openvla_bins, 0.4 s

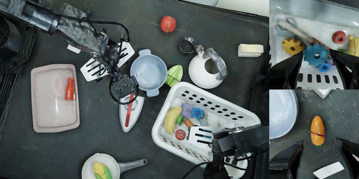R -73 -66 711, 4 18 98, -85 52 -6, 60. L 211 142 683, -6 19 98, -98 -20 -3, 51. Camera 753, 1 -16 -99

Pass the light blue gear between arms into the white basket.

127 127 131 132 121 133 255 128 129 134 130 132 125 204
